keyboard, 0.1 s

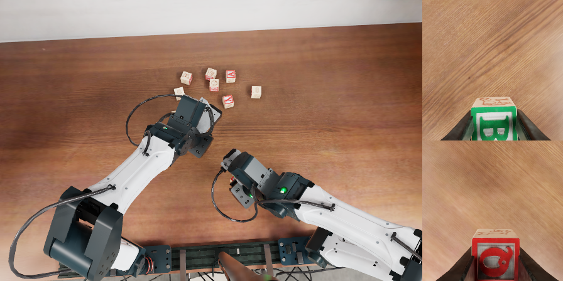R 71 801 167, -30 90 31, 73 1 68, 29. L -36 796 296, 26 90 36, 80 1 -60, 30. Camera 897, -1 94 34, 100 1 0

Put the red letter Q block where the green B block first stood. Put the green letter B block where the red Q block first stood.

R> d13 w6 e2 x29 L> a15 r1 s2 q2 x30
